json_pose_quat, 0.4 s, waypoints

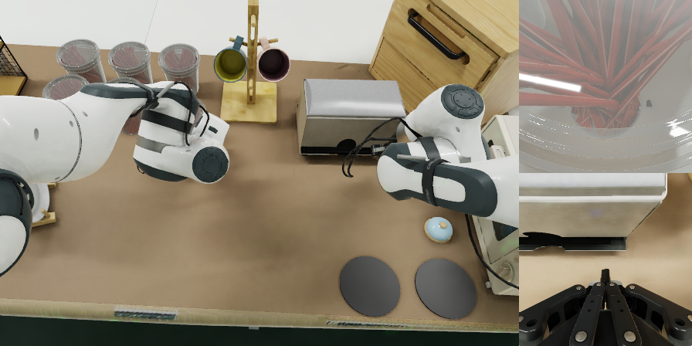R 546 -320 69, 30 1 -95, 4 -100 0, 0. L 612 183 14, 65 28 -70, 40 -92 1, 84. Camera 2 6 857, 53 -1 -85, 3 -100 4
{"right": {"position": [0.546, -0.320, 0.069], "rotation": [0.004, -0.988, -0.020, -0.153], "gripper": 0.000}, "left": {"position": [0.612, 0.183, 0.014], "rotation": [0.075, -0.903, -0.189, -0.378], "gripper": 0.084}}

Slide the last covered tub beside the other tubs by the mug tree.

{"right": {"position": [0.547, -0.320, 0.070]}, "left": {"position": [0.650, 0.199, 0.010], "rotation": [0.079, -0.905, -0.184, -0.376], "gripper": 0.045}}
